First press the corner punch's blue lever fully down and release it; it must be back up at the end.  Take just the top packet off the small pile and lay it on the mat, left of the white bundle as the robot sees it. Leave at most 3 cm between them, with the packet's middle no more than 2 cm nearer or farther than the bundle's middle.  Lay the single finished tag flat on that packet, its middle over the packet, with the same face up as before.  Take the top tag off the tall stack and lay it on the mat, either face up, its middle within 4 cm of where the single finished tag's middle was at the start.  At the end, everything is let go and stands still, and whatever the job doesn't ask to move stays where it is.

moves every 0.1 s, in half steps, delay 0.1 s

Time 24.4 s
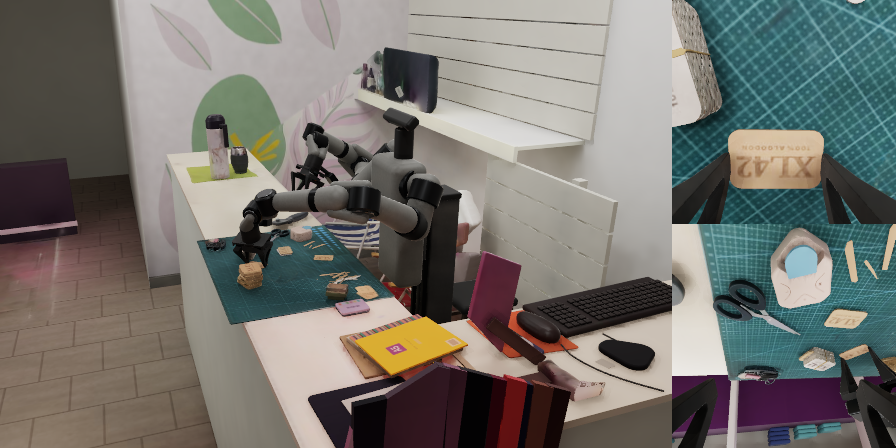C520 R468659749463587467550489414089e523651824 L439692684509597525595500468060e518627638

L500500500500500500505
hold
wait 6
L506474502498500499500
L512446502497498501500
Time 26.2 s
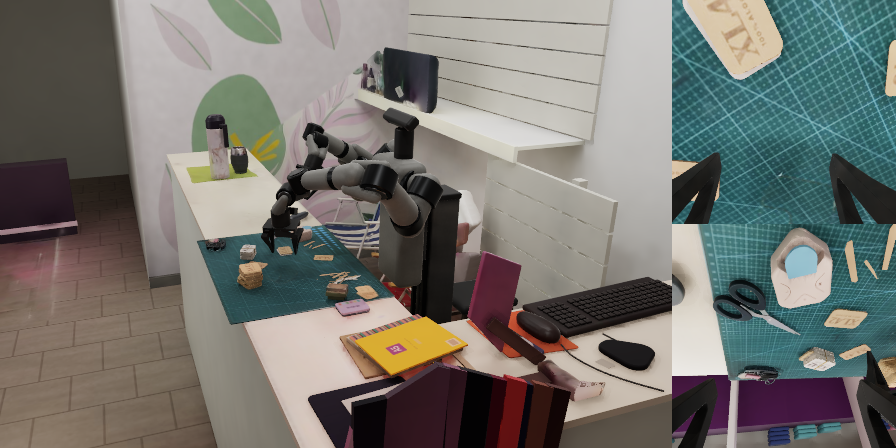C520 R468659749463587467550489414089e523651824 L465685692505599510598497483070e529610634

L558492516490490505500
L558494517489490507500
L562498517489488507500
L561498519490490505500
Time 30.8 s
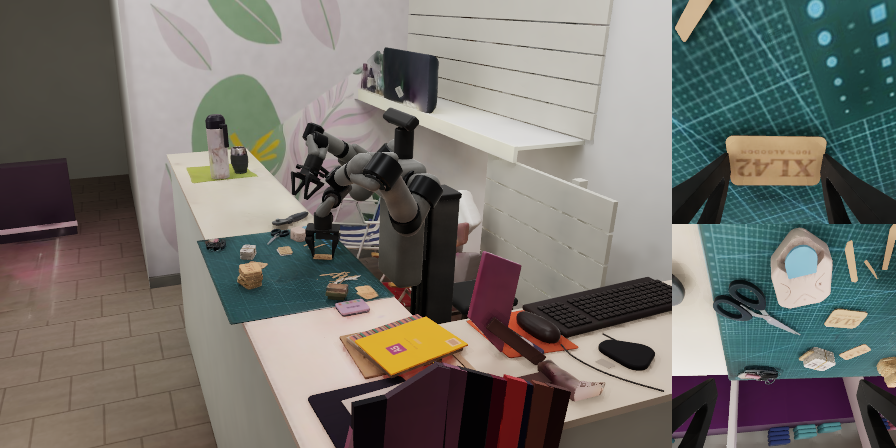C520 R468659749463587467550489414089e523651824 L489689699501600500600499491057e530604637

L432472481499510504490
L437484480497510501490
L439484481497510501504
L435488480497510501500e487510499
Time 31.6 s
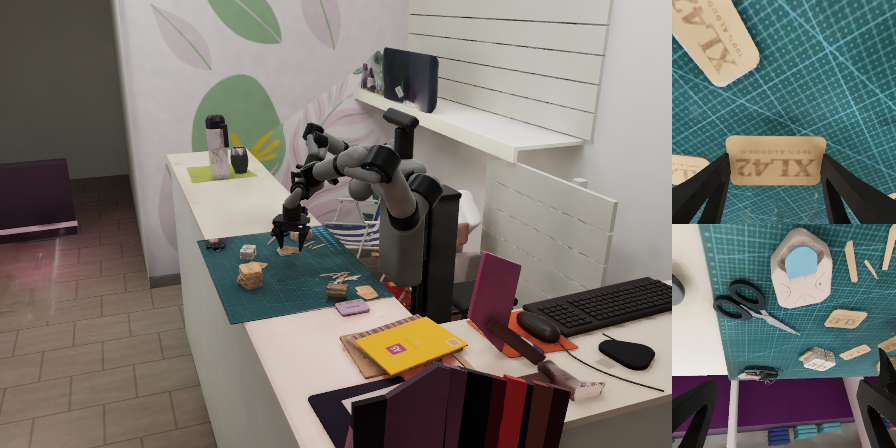C520 R468659749463587467550489414089e523651824 L460682691495600499597504476057e527602639

L441494482498510499500
L439494481498512499500e476524506
L441496482498510499490e475528503
L453506484
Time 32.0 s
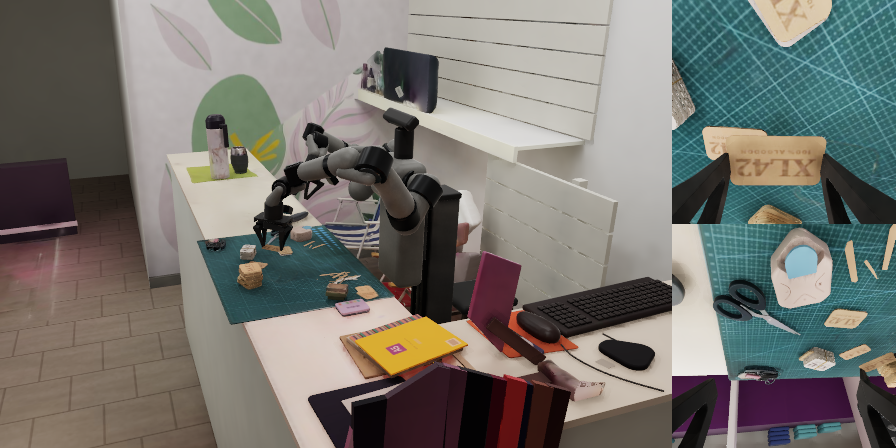C520 R468659749463587467550489414089e523651824 L448680688494600499595506469057e523603641

L464514488499502497504
L472516489
L479514492
L482510491499502497490
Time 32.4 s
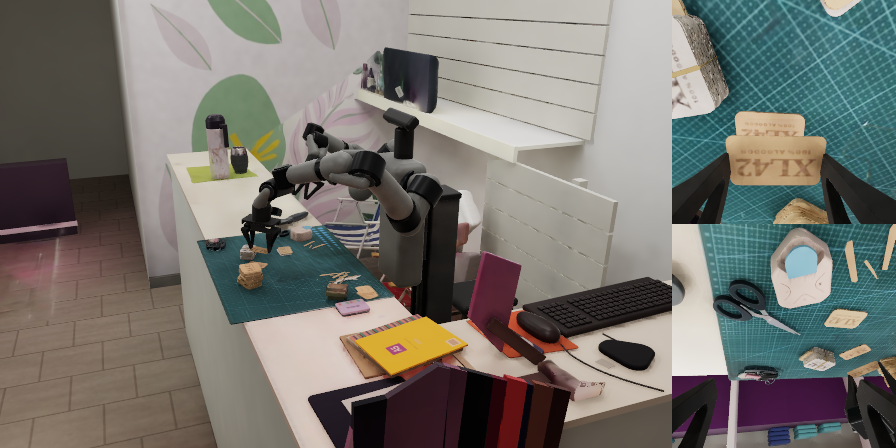C520 R468659749463587467550489414089e523651824 L441682685494600498595505468057e520608642

L488510493
L496506500501500496504
L501512498
L503518497
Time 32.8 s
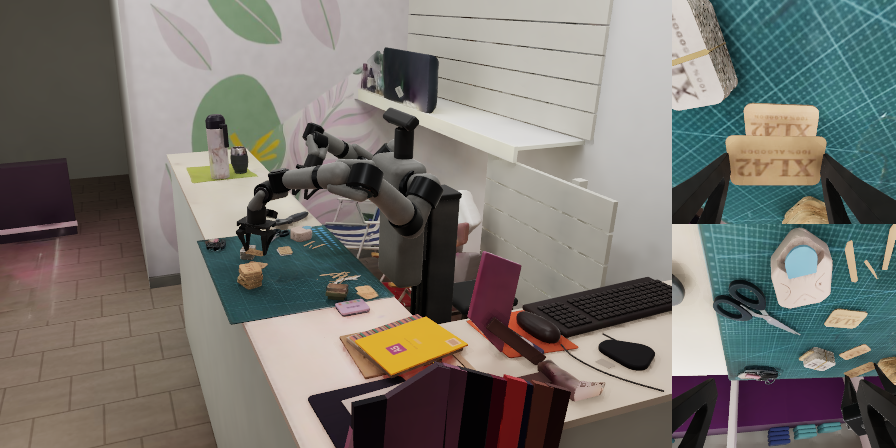C520 R468659749463587467550489414089e523651824 L439683685494600499594505467057e519614641

L503518497499500497490
L503516499
L503512499499498497504
L503508497
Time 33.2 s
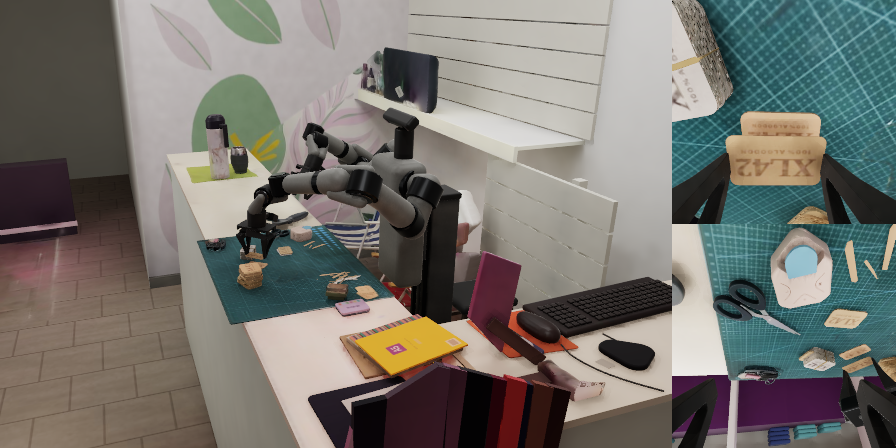C520 R468659749463587467550489414089e523651824 L439686685495600498594504466057e518617640

L501504496e500496500
L501500496500496500490e499492502
Le499490502
L500496500500500500504
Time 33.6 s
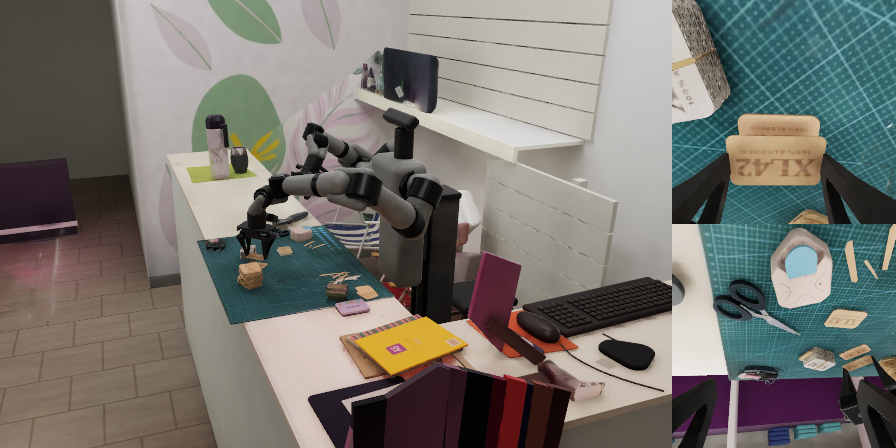C520 R468659749463587467550489414089e523651824 L439686685495600498594504467057e518618640

hold
hold
L500502500500500500490
L501512498
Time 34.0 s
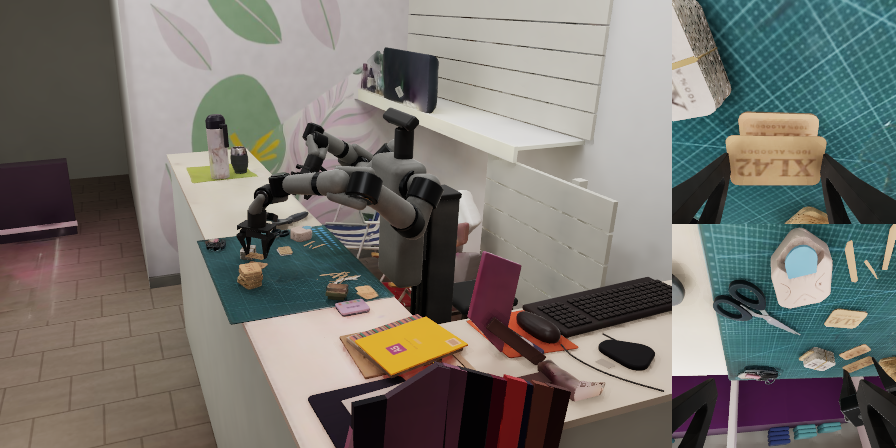C520 R468659749463587467550489414089e523651824 L439686685495600498594504467057e518619640

L500518500500500500504
L498520499
L502520501
L501514498501498498490
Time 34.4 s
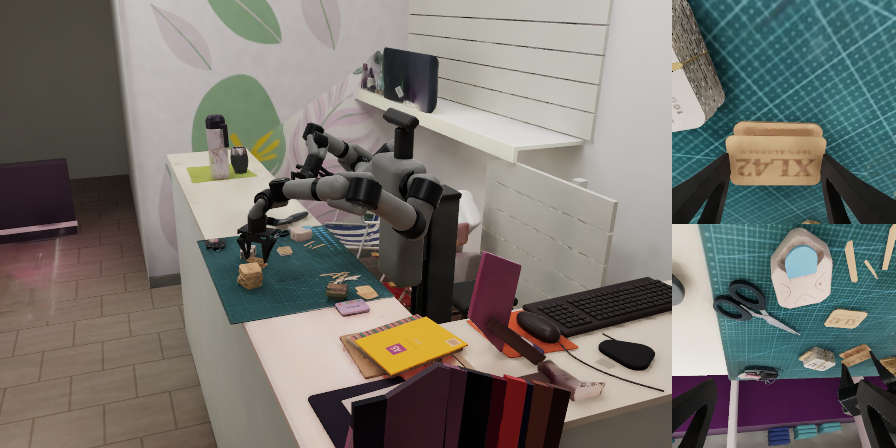C520 R468659749463587467550489414089e523651824 L439690684495600498594504467057e518622639

L499514497
L501516496499498497504
L503510497498500499514
L501502498498500499508
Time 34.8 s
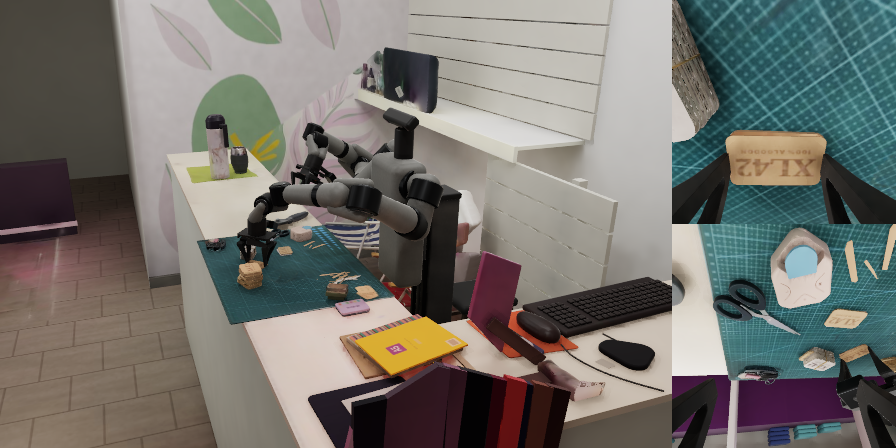C520 R468659749463587467550489414089e523651824 L439692684495600499595504468063e518626638

L501502498498500499505
hold
hold
hold
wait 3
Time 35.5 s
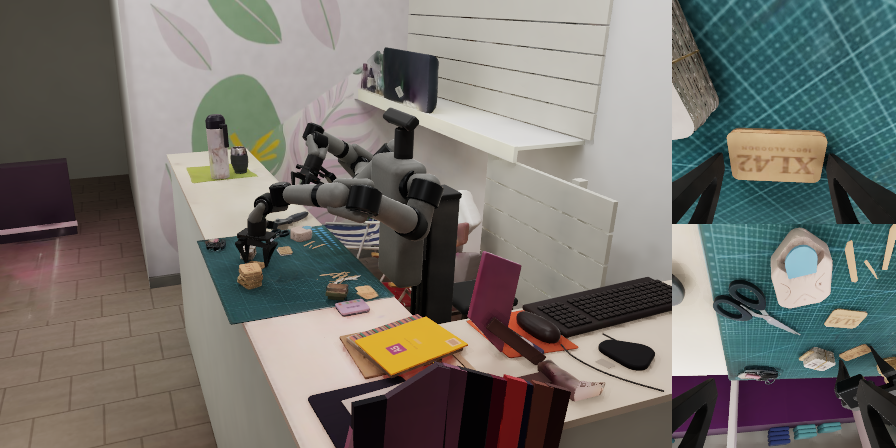C520 R468659749463587467550489414089e523651824 L439692684496600498594503467066e519624639

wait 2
L500476500501504498500
L499450502501510498500
L496432499502524501500e507444503
L492426493501532503500e509434504
L489434472499534502500
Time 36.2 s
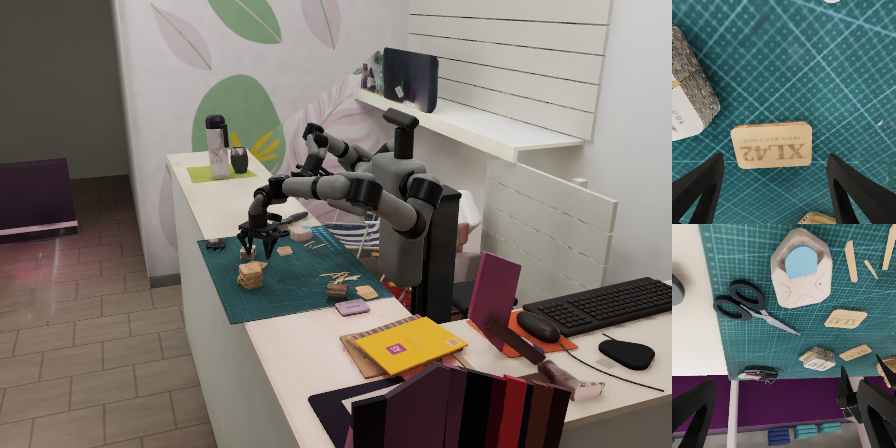C520 R468659749463587467550489414089e523651824 L440683685498600498588501453066e519620639

L493444467502534501500
L498462448501532498508e515468493
L497472441500534500508e512464496
L494472442502534501506
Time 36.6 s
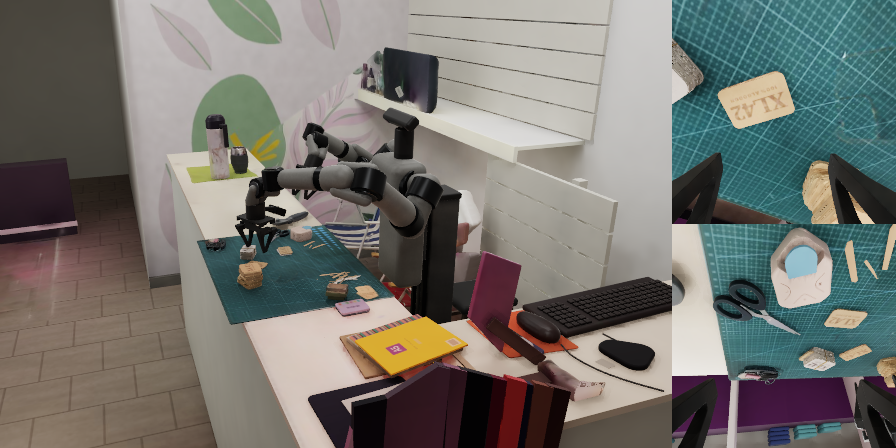C520 R468659749463587467550489414089e523651824 L441678675501600497573497432072e521614638

L492474448503534503500
L496480443502534501500
L499490435501534498500e491488507
L500492438501534498500e485488511
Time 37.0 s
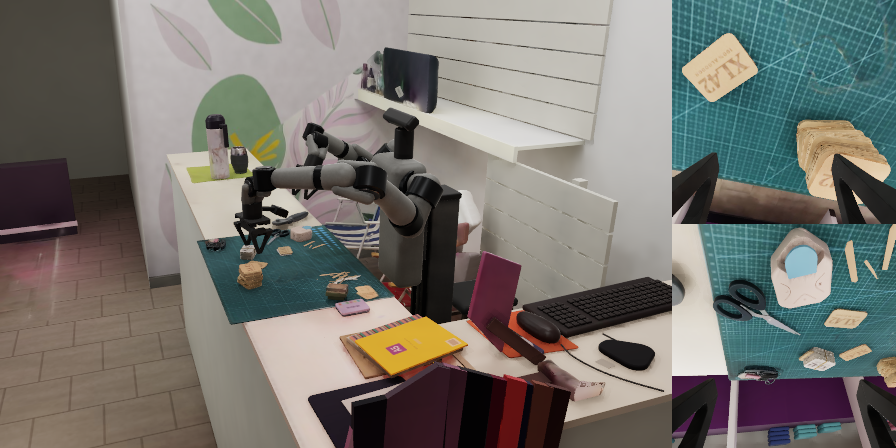C520 R468659749463587467550489414089e523651824 L441674663500600498554498416073e521613638

L497484452502536501500
L492478482503524503500
L495496479504508501500
L501510475504506500500
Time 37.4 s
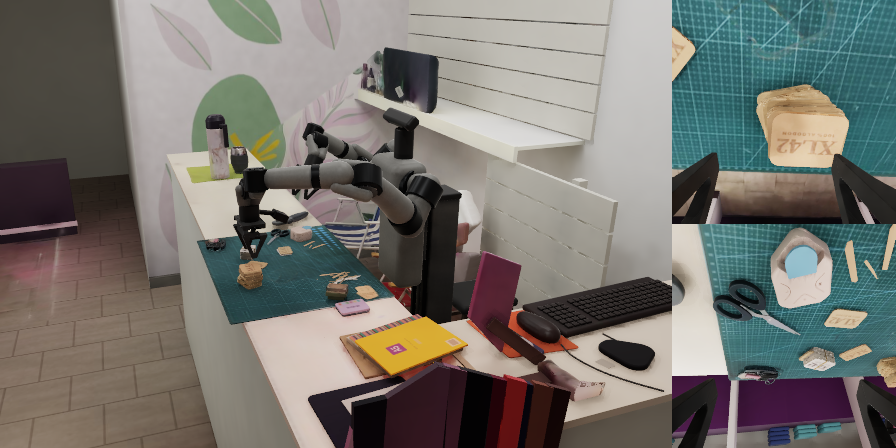C520 R468659749463587467550489414089e523651824 L440672656500600497539497408073e519614639

L499508470504504500500
L498504476
L502508484503504499500
L501502492502506501500
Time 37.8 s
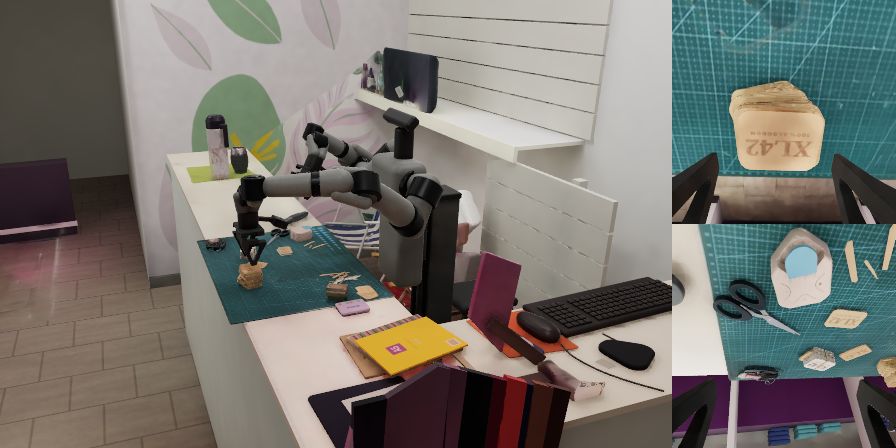C520 R468659749463587467550489414089e523651824 L440674649501600498538498408073e518618638

L500504496
L500510500
L499512502
L498512499
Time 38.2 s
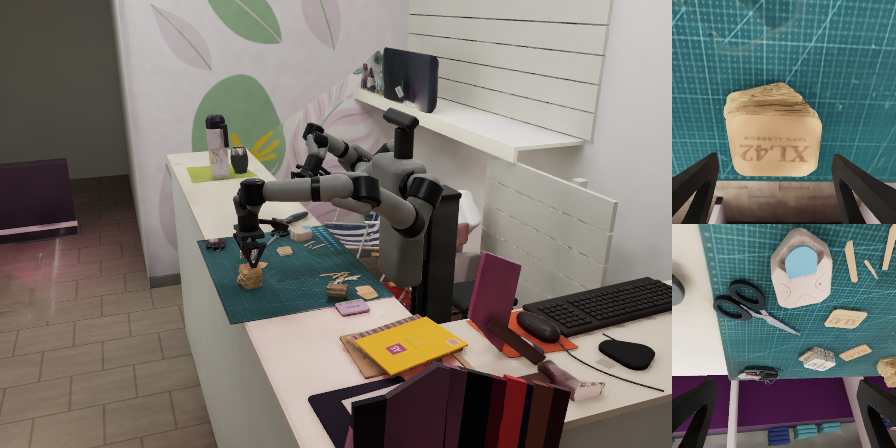C520 R468659749463587467550489414089e523651824 L440676649501600499537499407073e518621638

L498506499
Le500490500
Le499486502
L498496499e499486502
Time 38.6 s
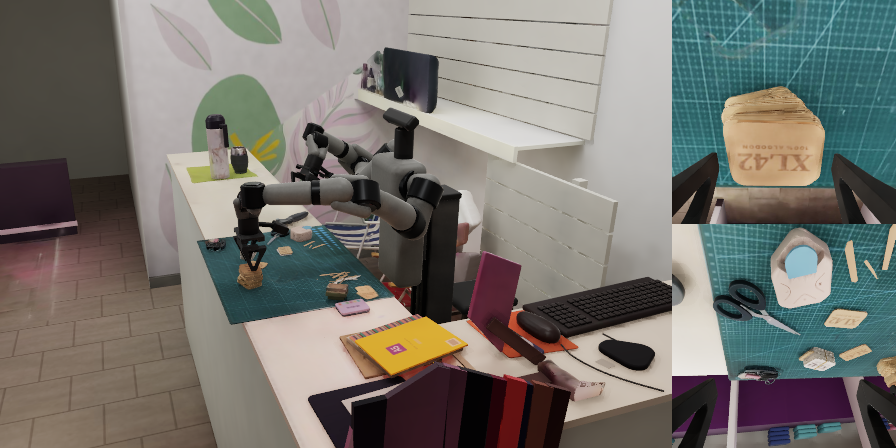C520 R468659749463587467550489414089e523651824 L440677649501600499537499407073e518622637

L498496499e499486502
L497494501
L499498504
hold
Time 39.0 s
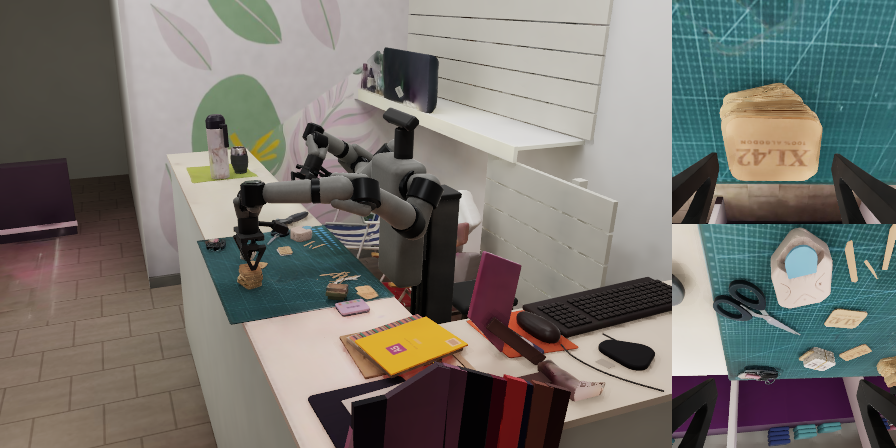C520 R468659749463587467550489414089e523651824 L440677649500600499537499407073e518622638

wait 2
Le500492500
Le500490500
Le500490500
L500504500
L500510500
L501514498
L501510496e500492500
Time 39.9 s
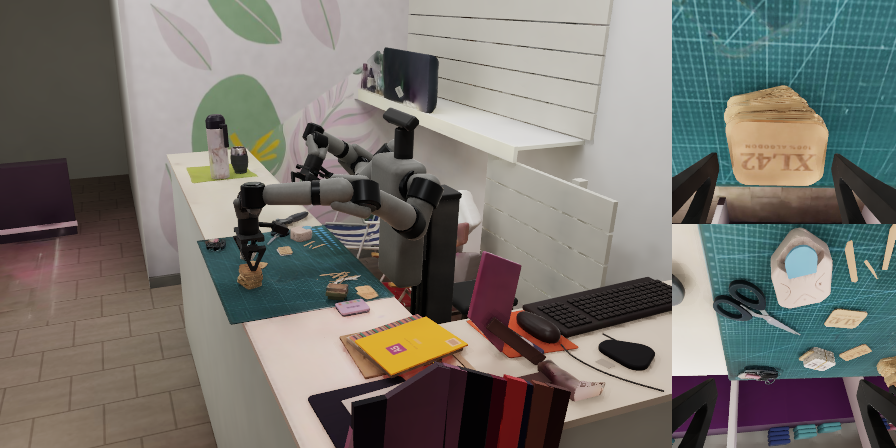C520 R468659749463587467550489414089e523651824 L440679649500600500536500407073e518623637

Le500488500
L497496501
L497496501
hold
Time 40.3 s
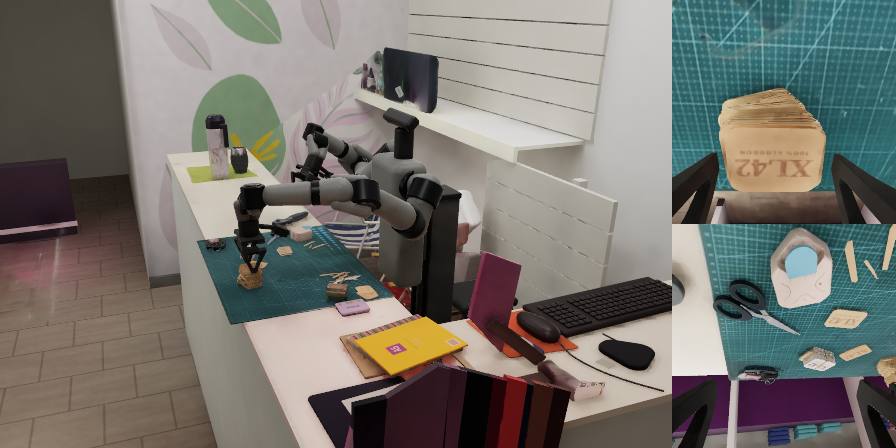C520 R468659749463587467550489414089e523651824 L440679649500600499536499407073e518623637

hold
hold
L498502499
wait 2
L500502496
Le500492500
Le500490500
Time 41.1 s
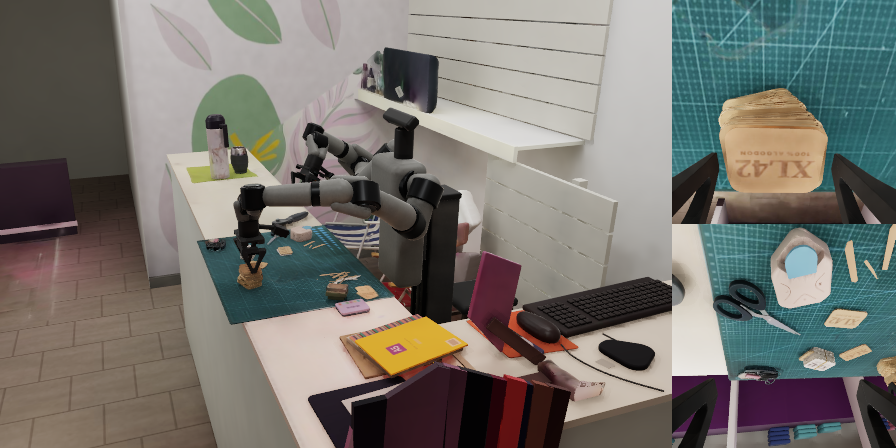C520 R468659749463587467550489414089e523651824 L440679649500600499537499407073e518623637

Le500490500
Le500490500
L500500500500500500478
L500500500500500500478
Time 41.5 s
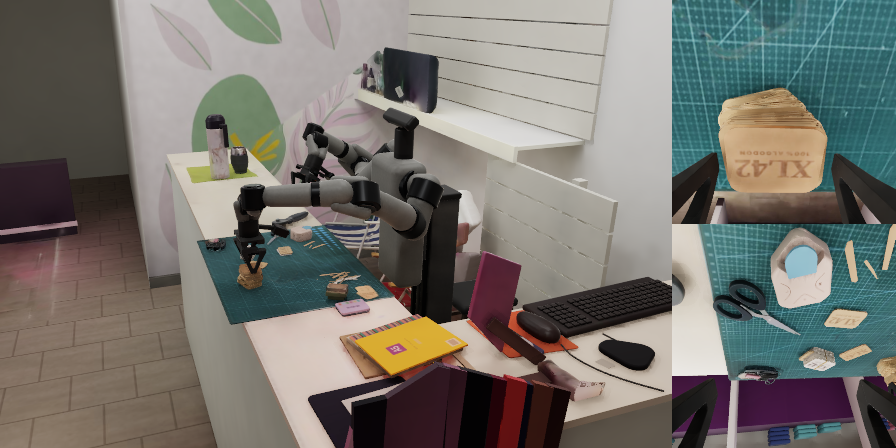C520 R468659749463587467550489414089e523651824 L440679649500600499537499407061e518624637

L500500500500500500488
L500500500500500500494
L500500500500500500494
L500500500500500500494
L513478511500500500504
L525458524
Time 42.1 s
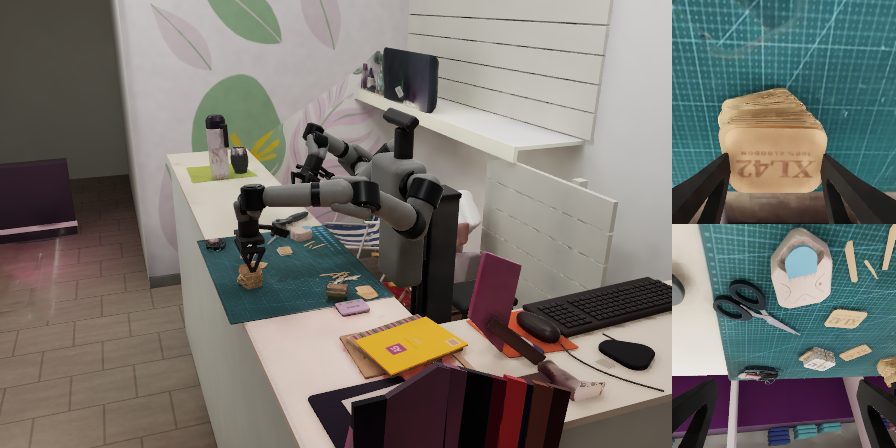C520 R468659749463587467550489414089e523651824 L441679650501600498537498407058e520622636

L538466540
L544484542e546454475
L554506544e547456477
L533502525
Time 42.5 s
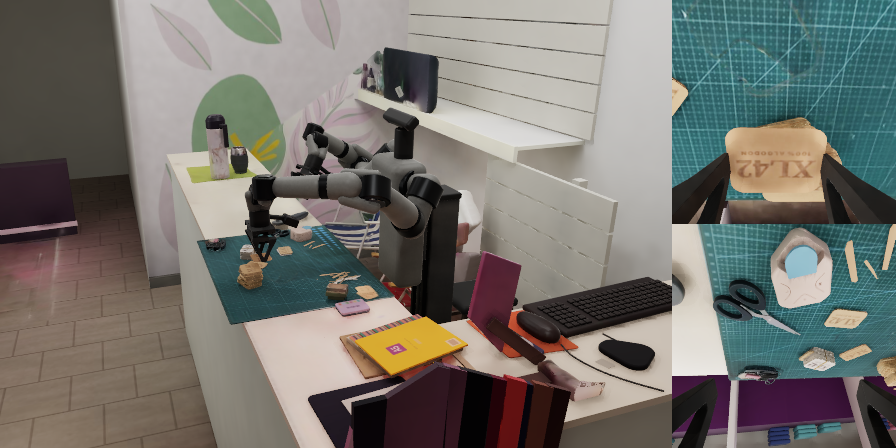C520 R468659749463587467550489414089e523651824 L450677659502600498536497407058e526617633

L530498528
L538500540e532472489
L552508554e534468489
L528498528
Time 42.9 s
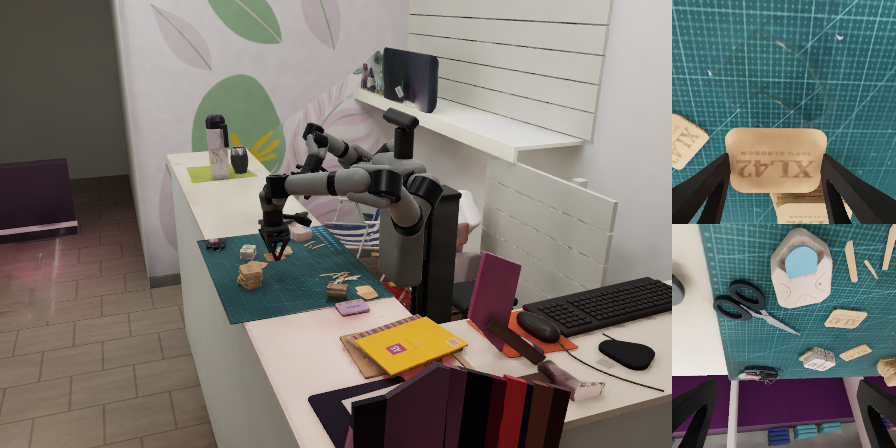C520 R468659749463587467550489414089e523651824 L459678668502600498536498407058e533613630

L528500528
L538504540
L553508557e526478495
L531504531e515474501
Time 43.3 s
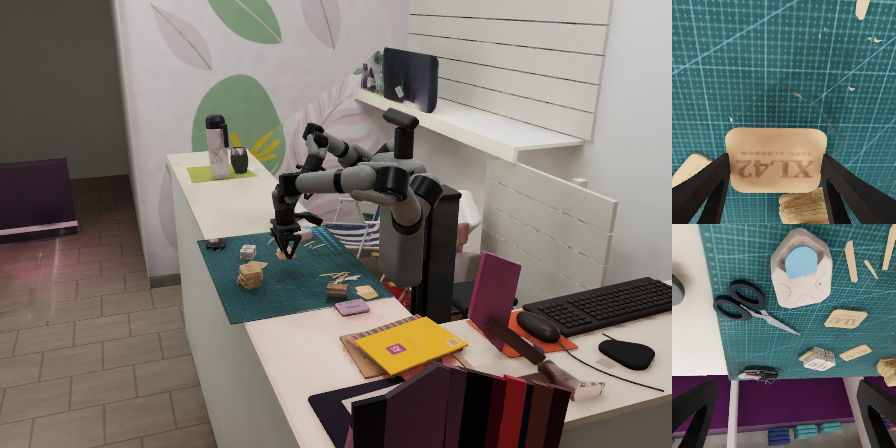C520 R468659749463587467550489414089e523651824 L466680675501600498536498407058e536611629

L528498532
L540504541
L558512556504502500500
L531502537
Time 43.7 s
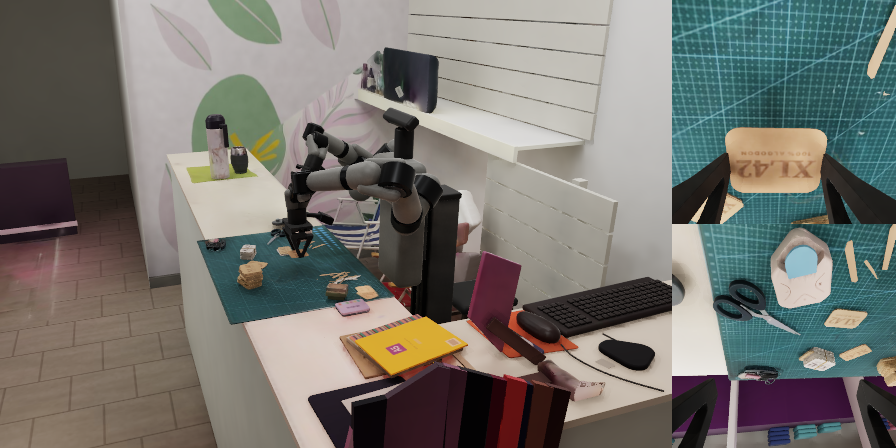C520 R468659749463587467550489414089e523651824 L474682682501600497536497407058e539609628

L530502535
L539506545
L553510557
L532506534
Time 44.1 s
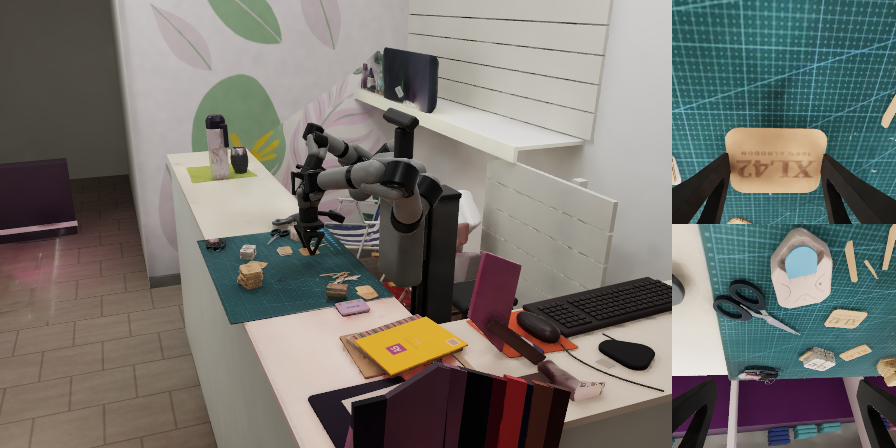C520 R468659749463587467550489414089e523651824 L483683691501600498536498407058e540608628

L525508529
L525514529
L531516531
L522514526
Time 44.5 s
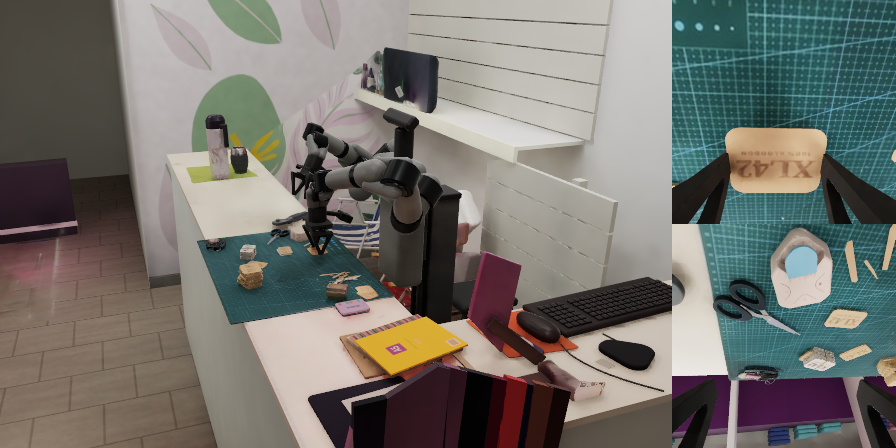C520 R468659749463587467550489414089e523651824 L486685695500600498537498407058e541608628

L519512522
L518514520
L515510516
L511512511
